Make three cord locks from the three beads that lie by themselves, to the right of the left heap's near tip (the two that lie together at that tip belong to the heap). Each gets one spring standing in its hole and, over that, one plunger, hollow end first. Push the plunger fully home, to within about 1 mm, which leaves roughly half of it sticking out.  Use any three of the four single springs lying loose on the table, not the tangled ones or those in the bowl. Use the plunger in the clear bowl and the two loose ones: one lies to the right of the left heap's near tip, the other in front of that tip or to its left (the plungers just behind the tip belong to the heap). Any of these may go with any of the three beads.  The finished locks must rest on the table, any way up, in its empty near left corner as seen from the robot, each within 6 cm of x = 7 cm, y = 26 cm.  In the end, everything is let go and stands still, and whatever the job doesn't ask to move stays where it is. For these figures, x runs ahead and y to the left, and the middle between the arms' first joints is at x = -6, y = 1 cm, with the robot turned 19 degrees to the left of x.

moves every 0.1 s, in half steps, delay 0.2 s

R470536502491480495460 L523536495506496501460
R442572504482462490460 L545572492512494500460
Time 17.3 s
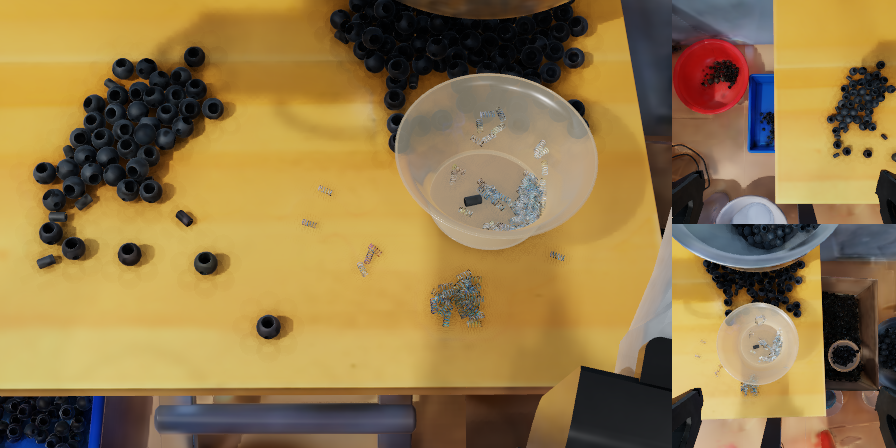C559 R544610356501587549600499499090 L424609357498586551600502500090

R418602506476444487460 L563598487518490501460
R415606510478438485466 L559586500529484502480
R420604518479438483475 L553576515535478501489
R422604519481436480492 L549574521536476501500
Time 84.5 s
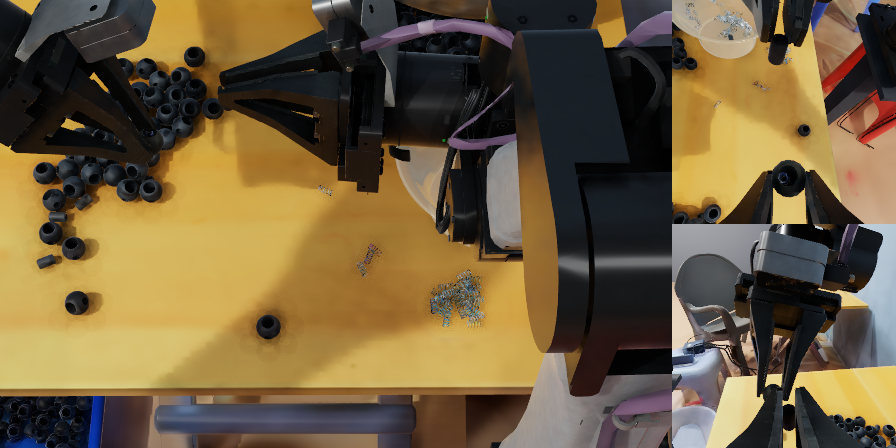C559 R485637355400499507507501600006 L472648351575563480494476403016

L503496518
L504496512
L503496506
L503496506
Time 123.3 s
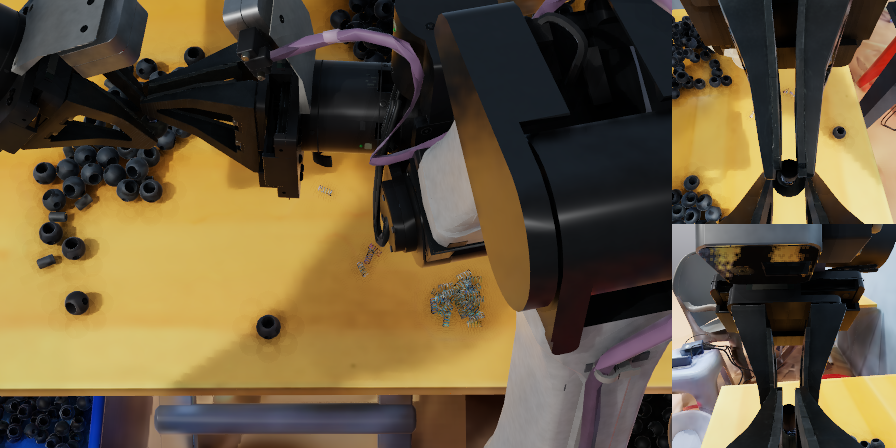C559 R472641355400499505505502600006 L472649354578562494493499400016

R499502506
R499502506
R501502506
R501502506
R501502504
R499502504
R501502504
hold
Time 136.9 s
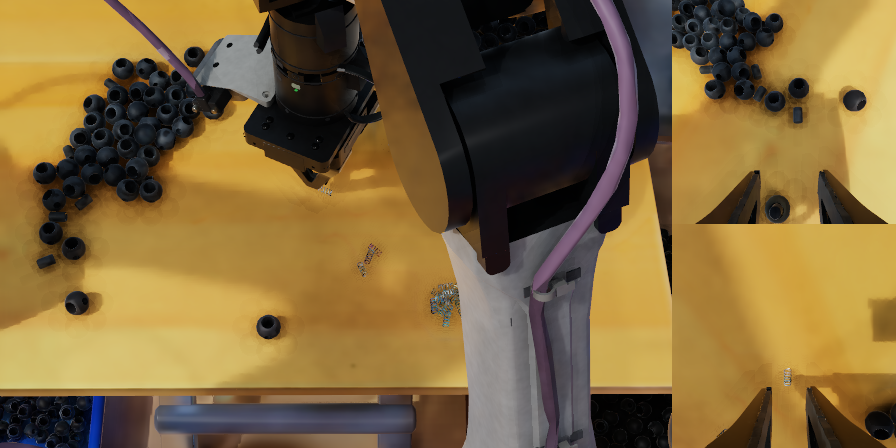C559 R499679367500600499543500590017 L436673345561573532540506409030

R494536501 L538490482496570545500
R496534499 L536488483499572547500
R495530497 L534488483503574546500
R497530494 L532488483505574548500
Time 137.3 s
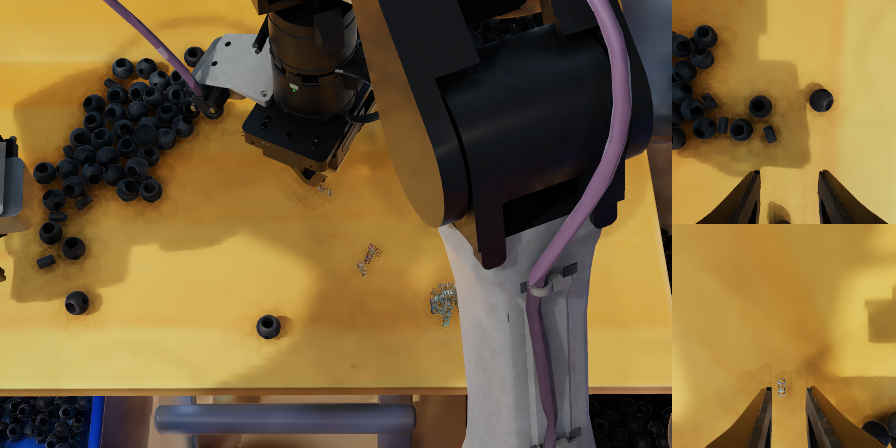C559 R498681369500600501543500590017 L443673344548587509504508400030

R499530492 L530490484507576548500
R499530490 L529492488508572545500
R499530490 L527496490508568541500
R501530490 L523516489507550531500
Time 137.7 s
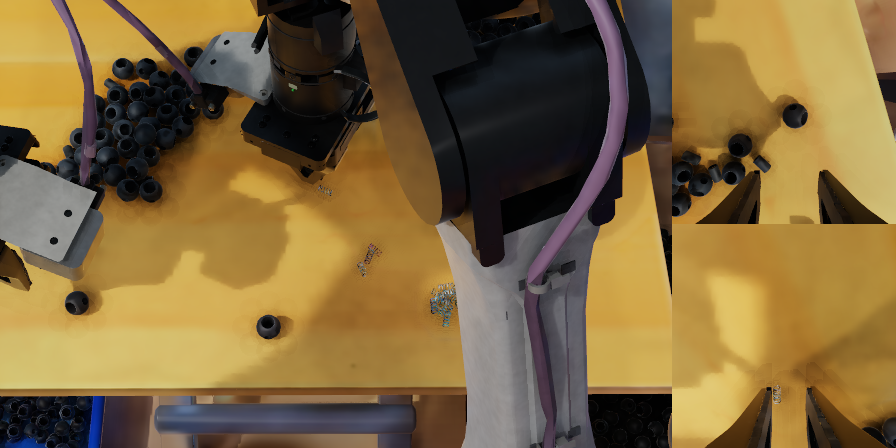C559 R498681369499600502543499590017 L448674343528596496467506406030

R500532488 L518536485505534520500
R500530488 L510532488501518510500
R500526488 L509518491500508502500
R500520488 L510502501
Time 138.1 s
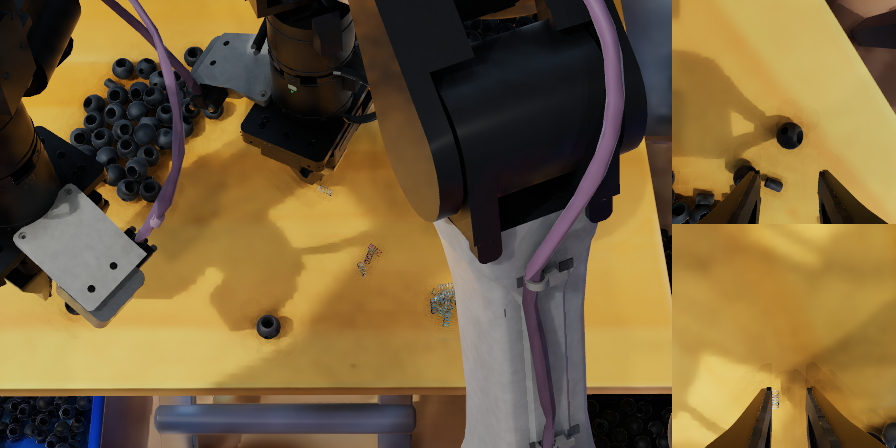C559 R498682370499600501543499590017 L452677341506600495439499420030

R500520488 L512496498501504496500
R503518490 L513496494499504494500
R501512494 L513496492499504494500
L511496492499502494500
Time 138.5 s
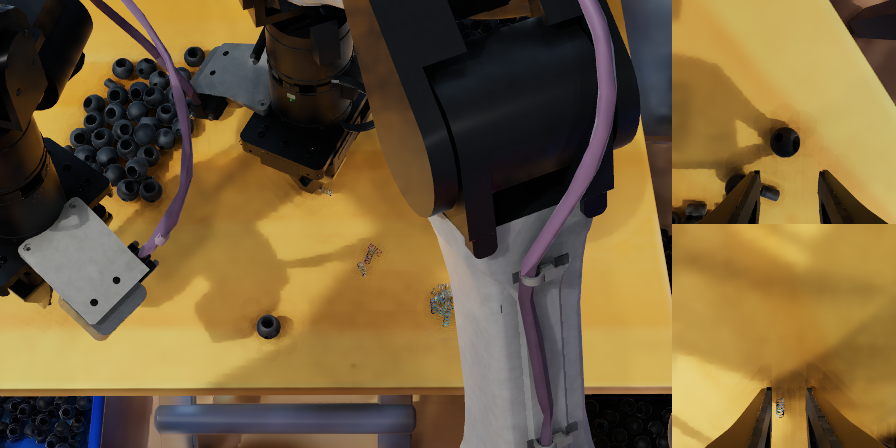C559 R498684369500600500543500590017 L452679342503600496438499421030

L511496492499502494500
L509496495
L505496495
L504496497
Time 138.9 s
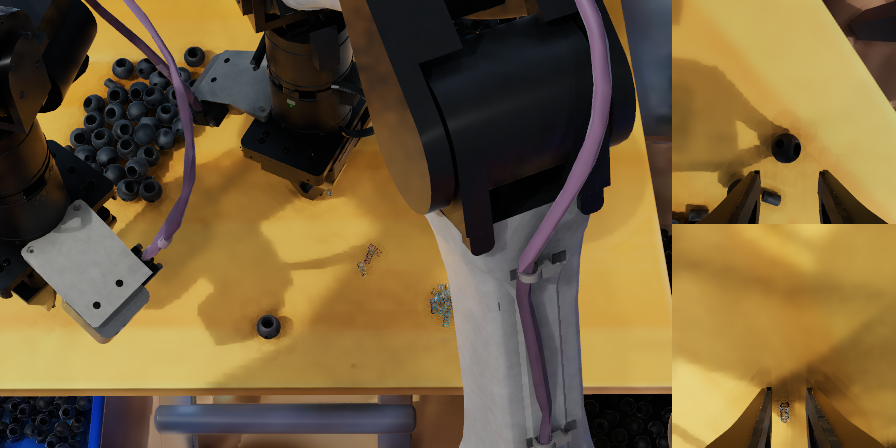C559 R498685368500600499543501590017 L453679341504600495437499422030

hold
hold
hold
hold
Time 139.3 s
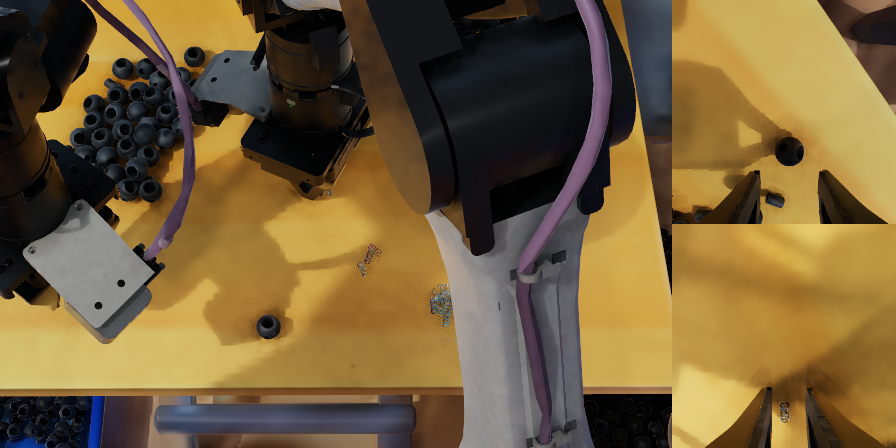C559 R498685368500600499543501590017 L453678341506600496437500422030

R500502500500502500483 L498508498
R500502500500502500483 L498514500
R502502498500500500495 L498522500
L499526506
R502486498 L499526508
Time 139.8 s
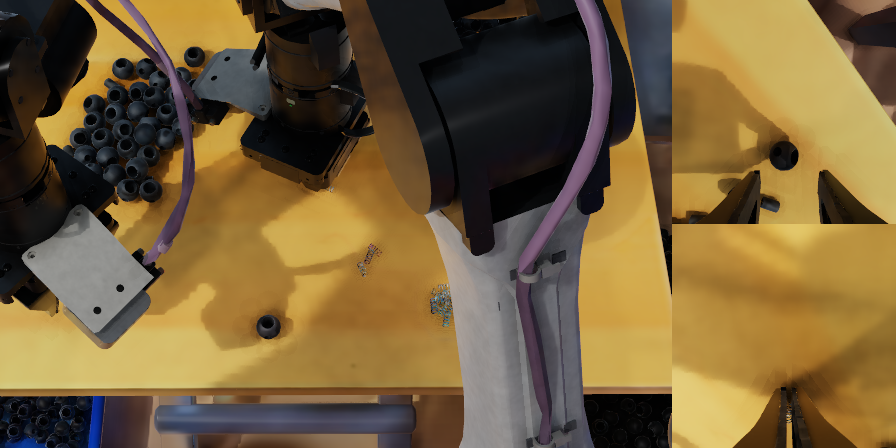C559 R498685368500600500544500590003 L453679340506600495437500422030

R502472498 L499526508
R502454498 L499520508
R502442498 L499518508
R499432504 L499516508
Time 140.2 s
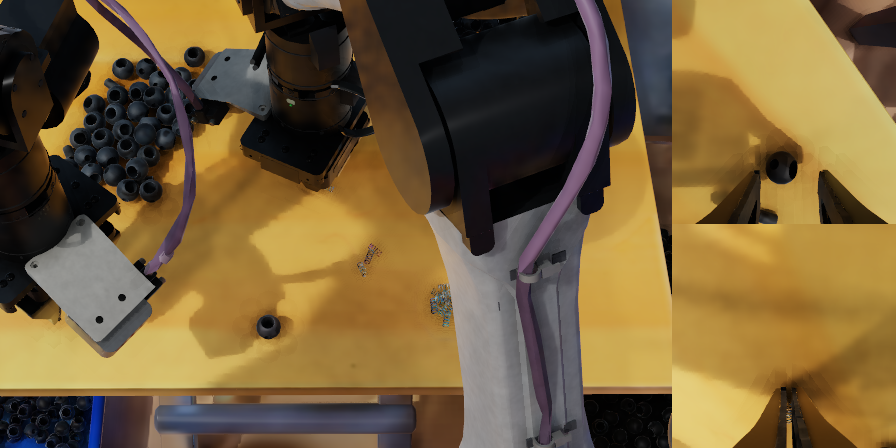C559 R498685368501600499544501590003 L453682340506600495437500422030

R495432511507500503498 L499514506
R493436509509502509498 L499512506
R493442507510504513498 L499512504
R493444505510506517498 L499512504
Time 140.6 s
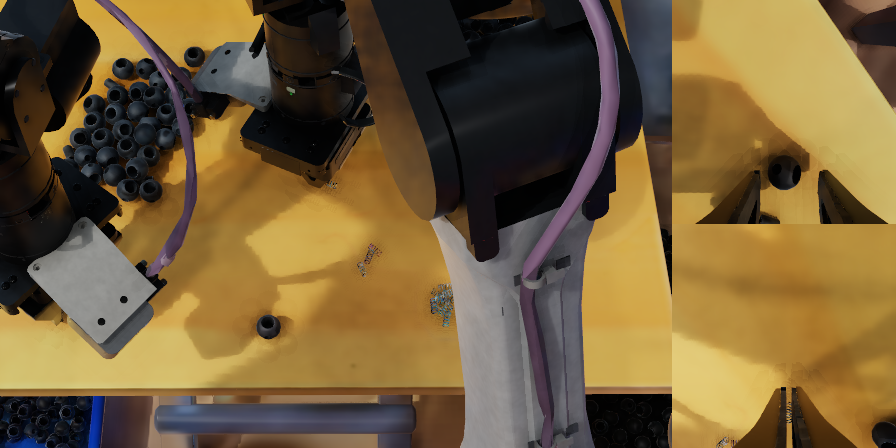C559 R499681367502600497544502590003 L453682340506600496437500422030

R492448503511508519498 L498512502
R494454499509508521498 L498510502
R494456501511510521498 L498506502
R493460505511508519498
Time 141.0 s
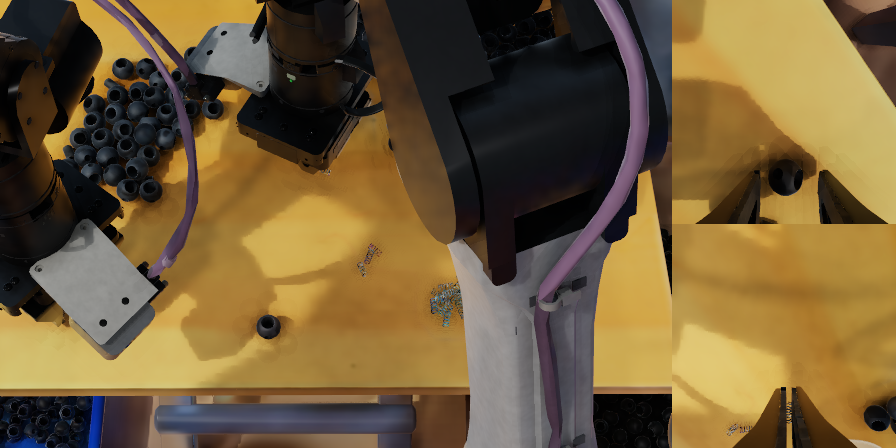C559 R498676367497600500545501589003 L453684340506600495437500422030

R491466509510506515498
R492470511508504511498
R495474511507504509498
R497474510507502507498
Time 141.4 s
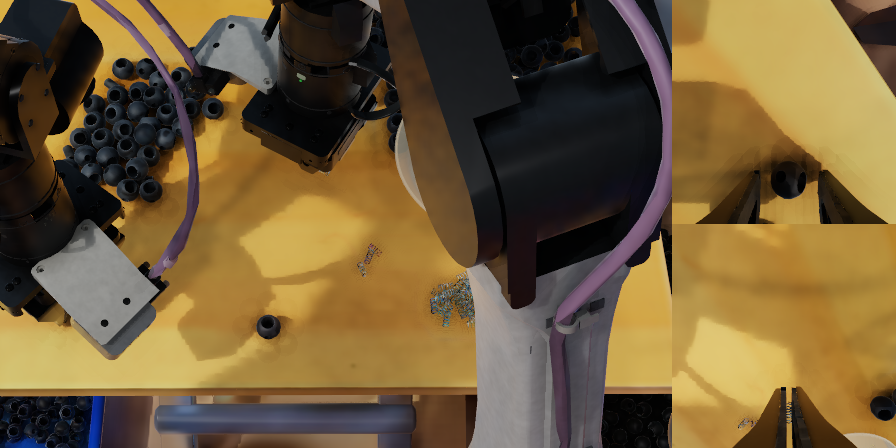C559 R497674366492600502547503588003 L453684341506600496437500422030

R497476510507502507498
R497478508507502507498
R497484507505500505498
R496492503
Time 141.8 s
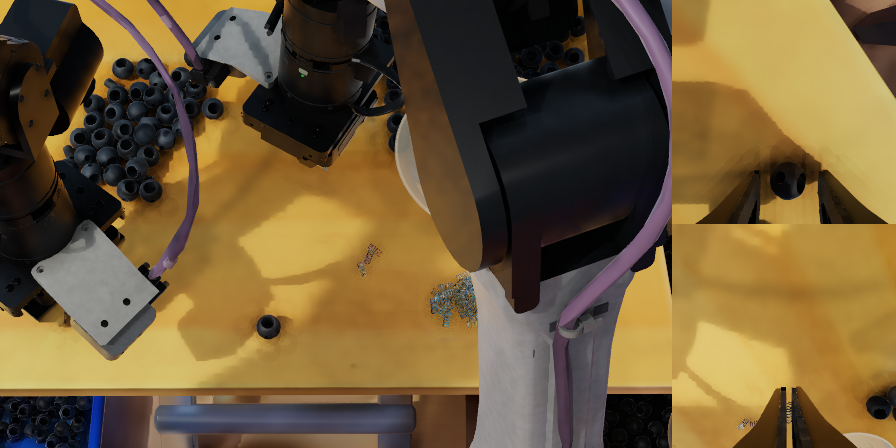C559 R497673366490599503548502587003 L453684341506600495437500422030

hold
hold
hold
L500500500500500500478
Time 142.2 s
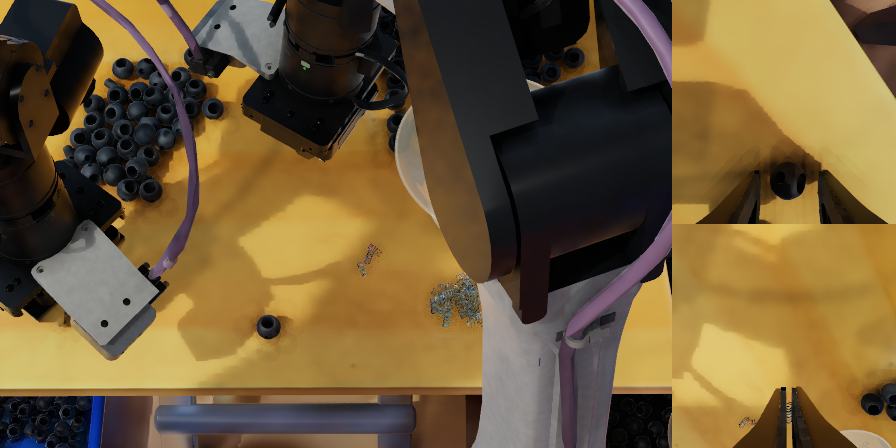C559 R497671367488599505549502587003 L453684341506600495437500422030

L500500500500500500478
L500500500500500500489
L500500500500500500492
L500500500500500500492
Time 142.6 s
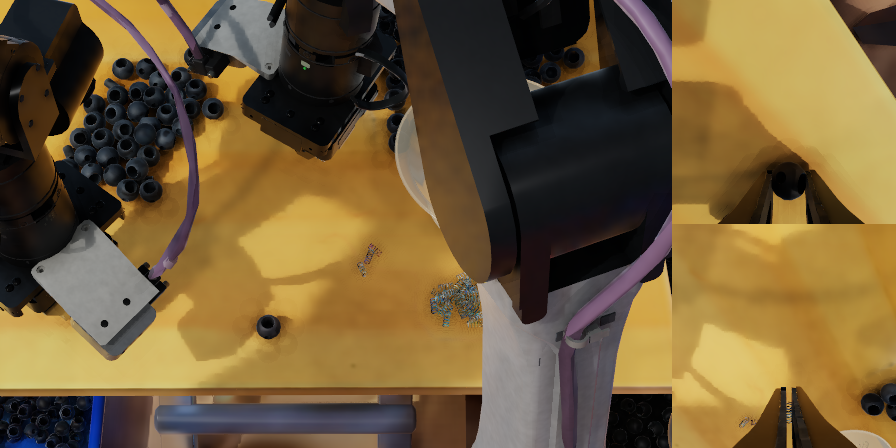C559 R497671367488599505549502587003 L453684341506600495437500422017

L500500500500500500492
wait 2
L500490500
L500478500
L500466500
L501452504
L510454511505462503490
L516466512503426506490
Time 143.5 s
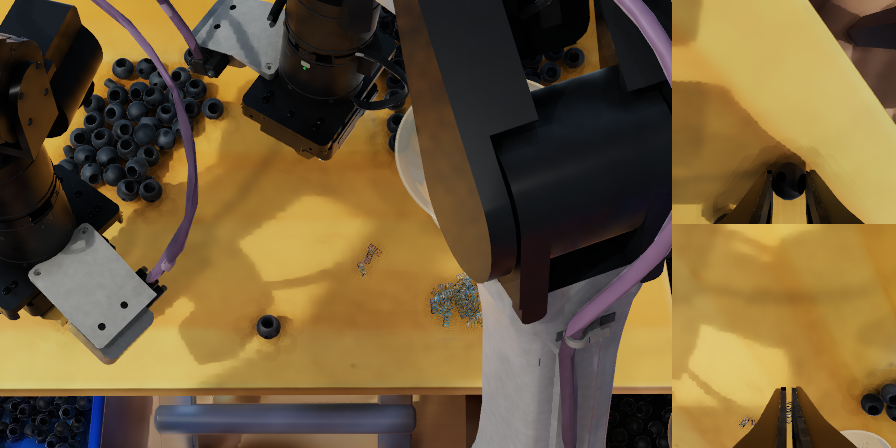C559 R497671367488599505549502587003 L453683339505600493437498422017

L521480509501394508490
L523484509503376508490
L524486513505368507490
L523486517507362507490
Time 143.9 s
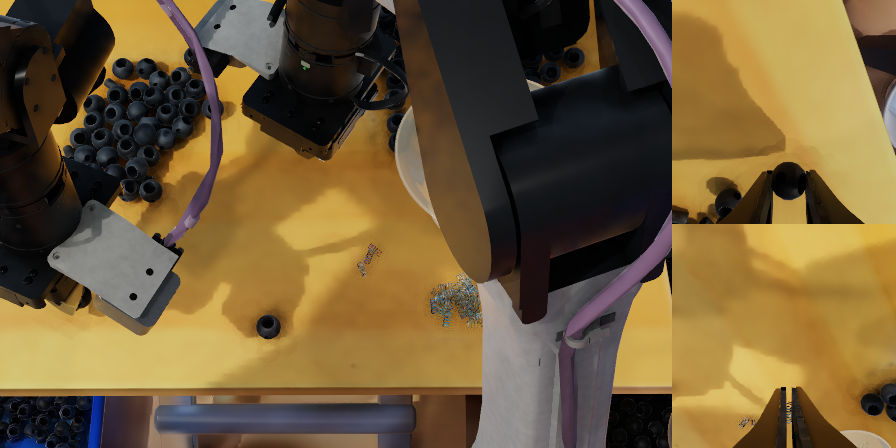C559 R497671367488599505549502587003 L455680339504600495463497407017

L525486521509360505490
L526484525511358505490
L528484526512358502490
L528484528514358502490
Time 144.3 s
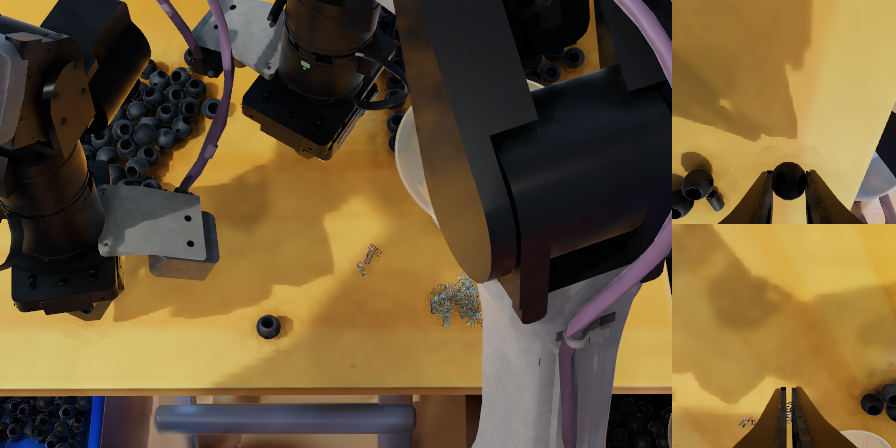C559 R497671367488599505549502587003 L458680338501600496523495403017

L530486528516358500490
L531486530516356500490
L531486532518356497490
L529486532518356495490
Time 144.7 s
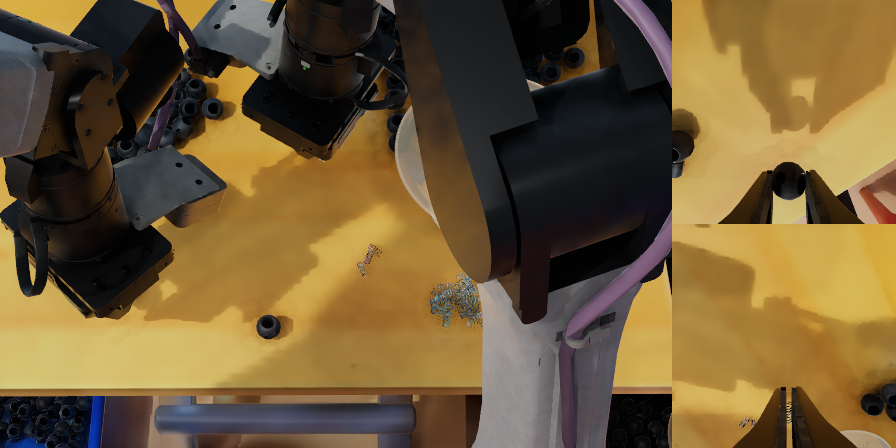C559 R497671367488599505549502587002 L462680338500600498577499436017

L522496529516394496490
L514504528514432498490
L508512527512462498490
L505516523510480501490
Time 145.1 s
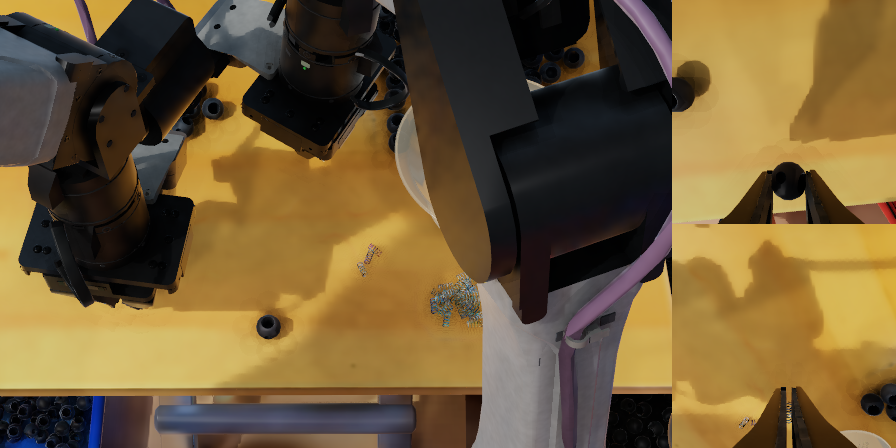C559 R497671367488599505549502587002 L466680339500600501599500489017

L503516520510488501490
L503514518508492501490
L502510516508494501490
L502506516508494501490
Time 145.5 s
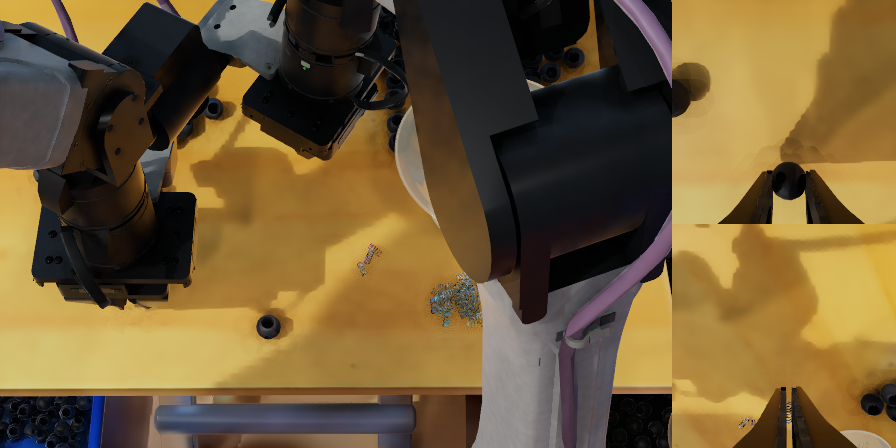C559 R497671367488599505549502587002 L466682340500600502600500499017

L502504516508496501490
L502502514508496501490
L500502514508496501490
L500500512507496503490
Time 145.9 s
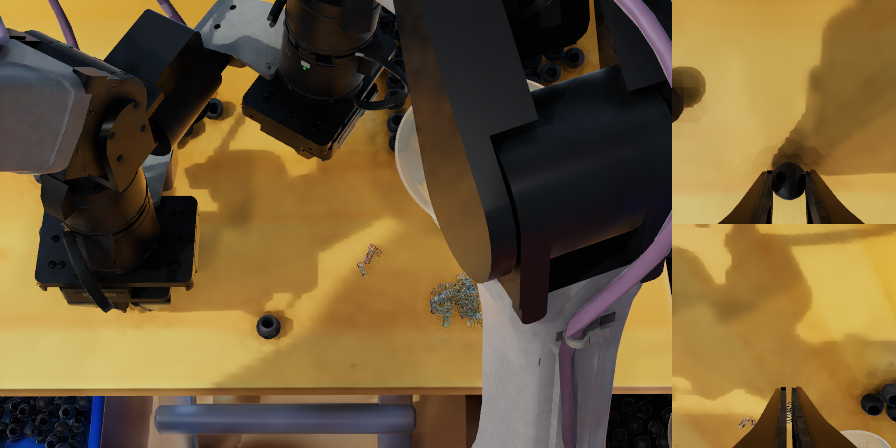C559 R497671367488599505549502587002 L467684340500600503600500500017

L500500512507496503515
L500498514507496503515
L502498514506496501512
L502496512506496501500
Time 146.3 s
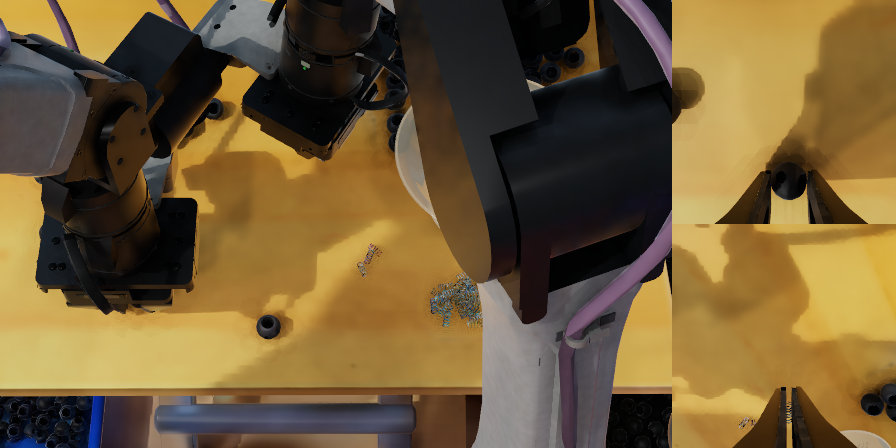C559 R497671367488599505549502587002 L466684340500600503600500500018

L501496510
L501496508
L503496506
L503498504
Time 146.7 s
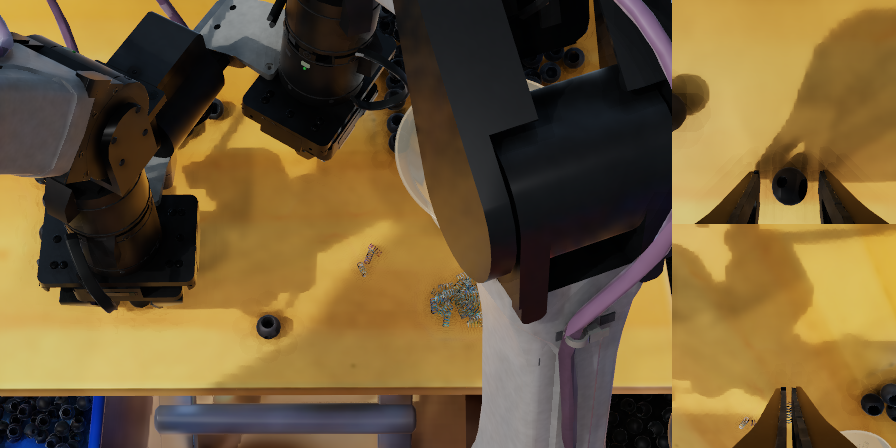C559 R497671367488599505549502587002 L466684341499600505600501502030

L503498504
L503498504
L502498502
L502498502
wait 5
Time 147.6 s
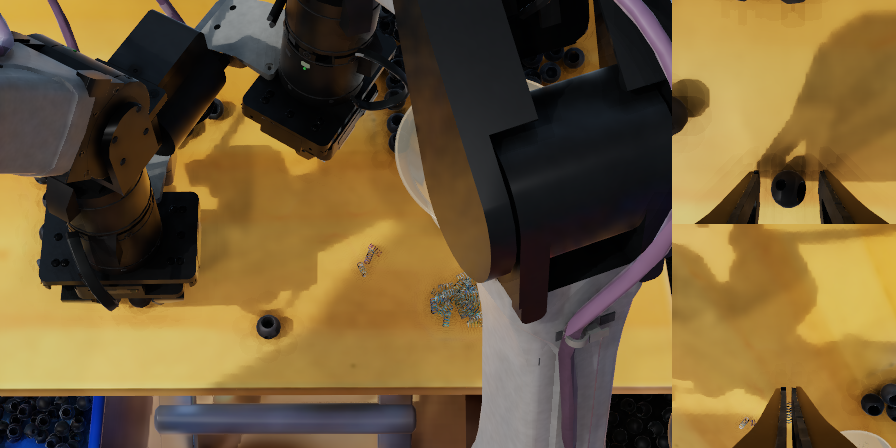C559 R497671367488599505549502587002 L467684342499600506600501502030

R503462504514516514498 L500492500
R505424507529530530498 L500484500
R507388507541540547498 L500476500
R503366510546546556498 L500470498
R494364513547542562498 L497468494
R490374514546540564498 L497468492
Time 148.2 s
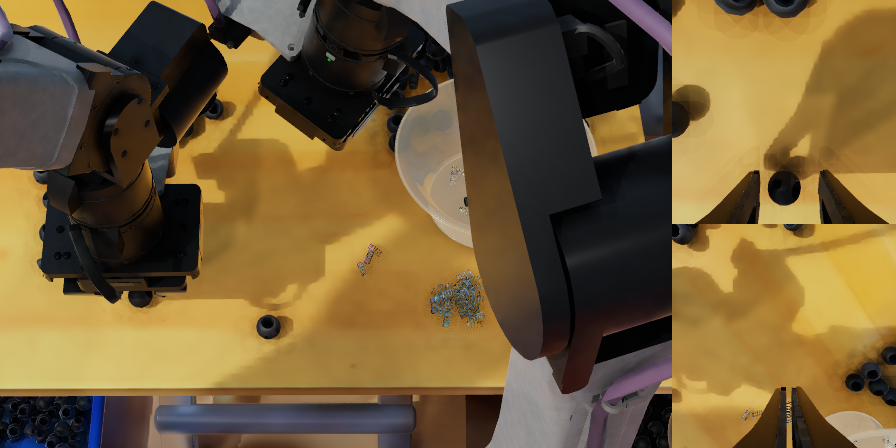C559 R500661367478595520560496580002 L467682343499600507600500502030

R487418508529526548498 L493456491496518503500
R487452506517516532498 L491440491495534505500
R485480506507506519498 L489448493491566509500
R488496502502502512498 L484464490488590512500
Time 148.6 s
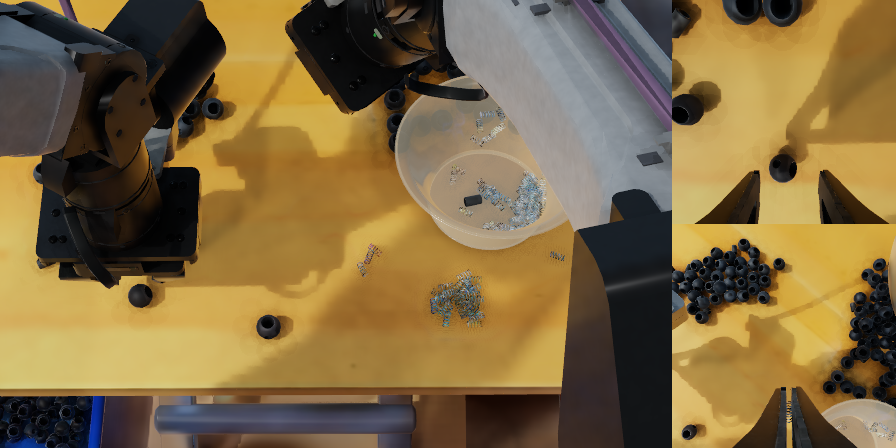C559 R500644368463581545574496567002 L467677344500600507600500499030

R492498499501502510498 L479488483482608515500
R494500499501502508498 L477500479480620515500
R494498499503500506498 L478506485478624515500
R496494501 L478504489478628513500
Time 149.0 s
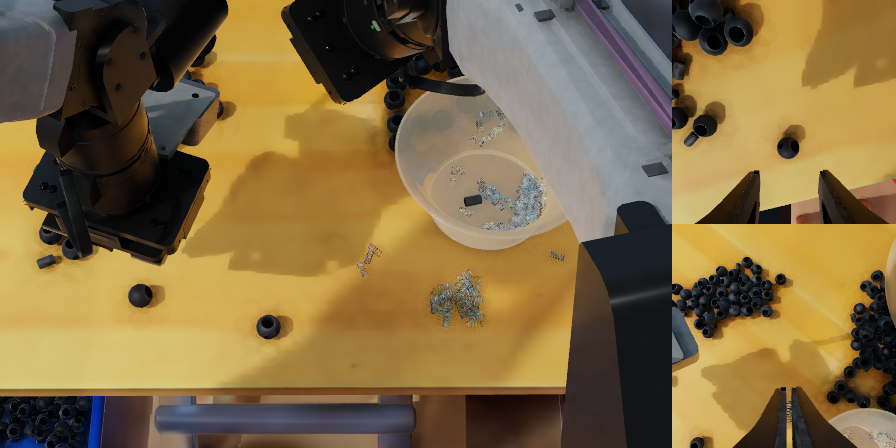C559 R499643369460579547575499566002 L468671344499600505592503460030

R498492502 L483508492479622509500
R500492500 L482512490479618507500
R502496498 L491532491480592505500
L499550492484568504500
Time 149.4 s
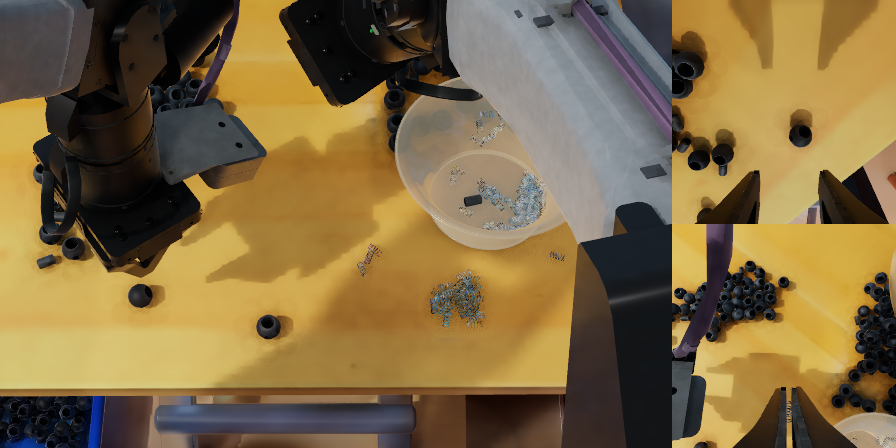C559 R499643369458578547575500566002 L466671344494600500554503416030

L501542496488540502500
L501528496494524499500
L499514492496514499500
L496510488494508499500
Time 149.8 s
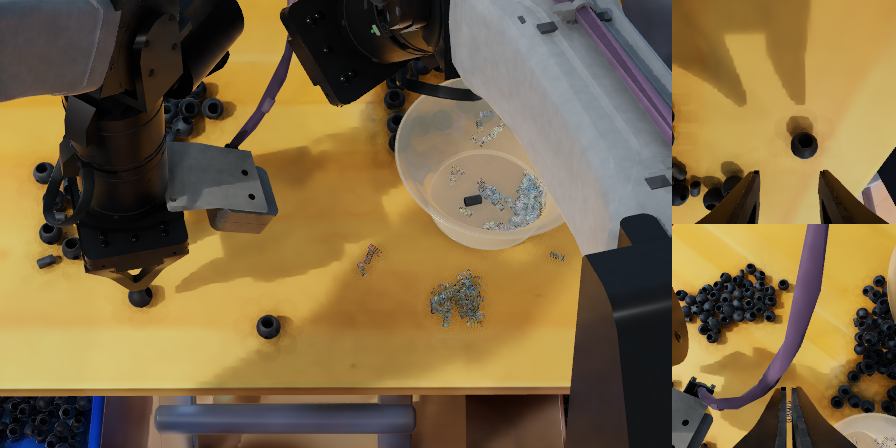C559 R499642369458577548575500566002 L466676344491600496526498403030

L494510485494506501500
L493510483494504501500
L494508485494502501500
L497504490
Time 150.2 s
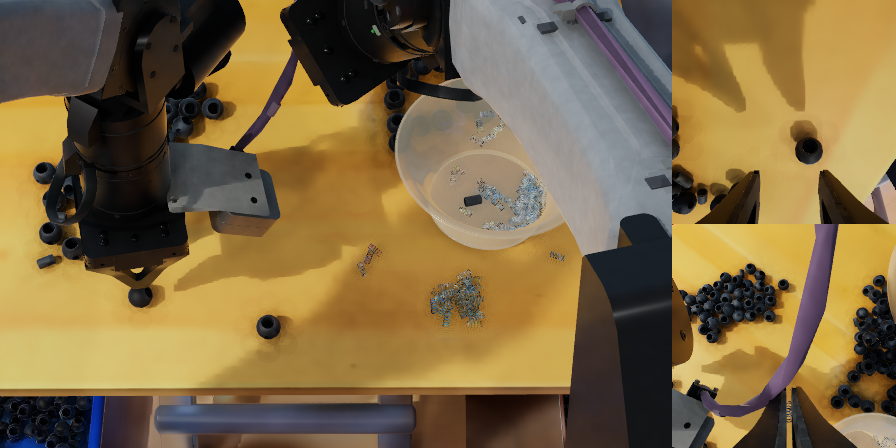C559 R499642369458577548575500566002 L466677344492600496522498403030

hold
hold
L499508492494498503500
L498516488493498505500
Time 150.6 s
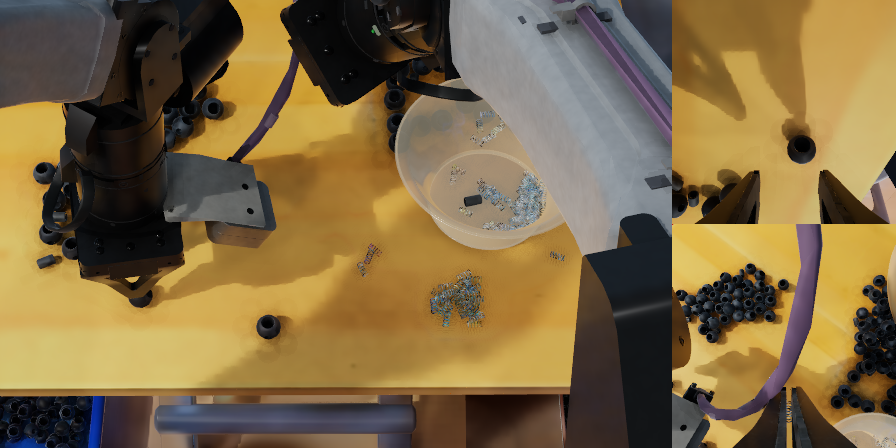C559 R499642369458577548575500566002 L465678343491599495521497402030

L496520486491496507500
L498520486491496507500
L498516488493494507500
L499514490495496507500
L497514492497496505500
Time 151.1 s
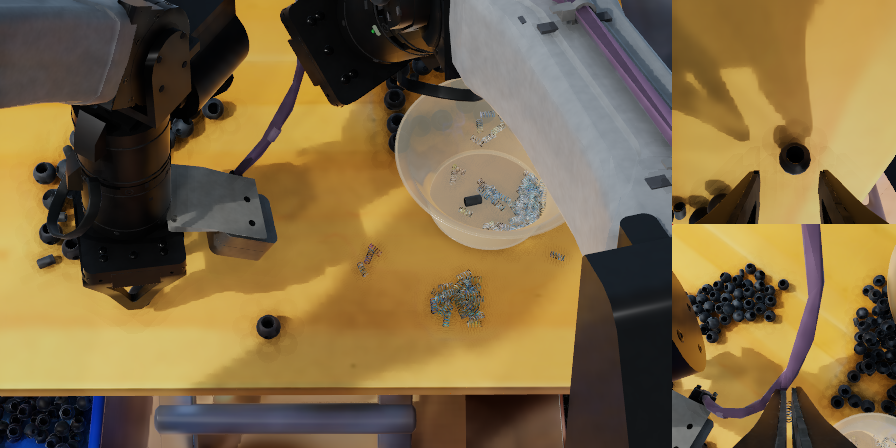C559 R499642369458577548575500566003 L465681342489599491521493402030

L497514494
L499512496
L500510500
L500510502
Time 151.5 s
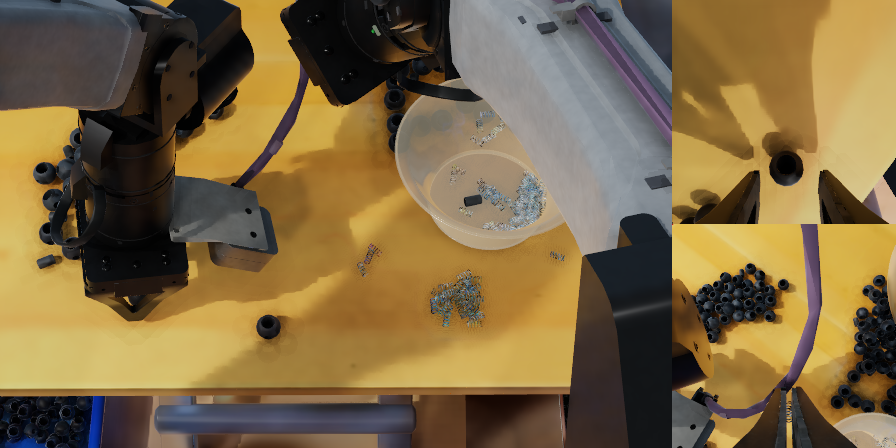C559 R499642369458577548575500566003 L465682341487599489521491403030

L500508500
L500506500
hold
hold
